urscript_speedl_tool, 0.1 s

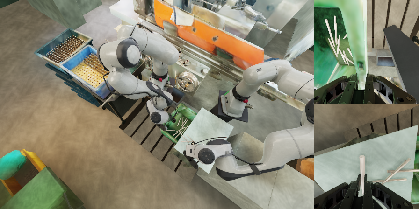R 317 940 96, 21 96 19, -61 -2 79, 12. L 148 1004 367, 38 86 34, -78 9 63, 16. Camera 897, 3 90 43, 100 -3 0

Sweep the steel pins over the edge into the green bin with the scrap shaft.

speedl(in_tool([-0.014, 0.058, 0.004, 0.00, 0.00, 0.00]), a=5) # right
rq_move(255) # right
speedl(in_tool([0.000, 0.000, 0.000, 0.00, 0.00, 0.00]), a=5) # left
rq_move(255) # left
